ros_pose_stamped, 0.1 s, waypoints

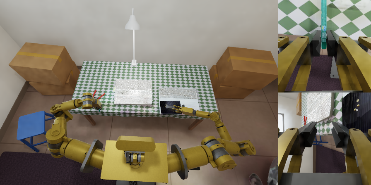R 430 -265 130, 36 81 -47, 1 -51 -86, 31. L 421 377 55, 16 2 -99, 8 -100 -1, 9. Camera -122 -13 1330, 50 1 -86, 5 -100 1
right_pose: {position: {x: 0.4300, y: -0.2649, z: 0.1303}, orientation: {x: -0.853, y: 0.088, z: -0.161, w: 0.489}}
right_gripper: {position: 0.0305}
left_pose: {position: {x: 0.4211, y: 0.3772, z: 0.0550}, orientation: {x: -0.996, y: -0.042, z: -0.081, w: 0.008}}
left_gripper: {position: 0.0094}

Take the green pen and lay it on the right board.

right_pose: {position: {x: 0.4665, y: -0.2510, z: 0.1162}, orientation: {x: -0.832, y: 0.185, z: -0.110, w: 0.511}}
right_gripper: {position: 0.0317}
left_pose: {position: {x: 0.4211, y: 0.3772, z: 0.0550}, orientation: {x: -0.996, y: -0.043, z: -0.081, w: 0.007}}
left_gripper: {position: 0.0000}
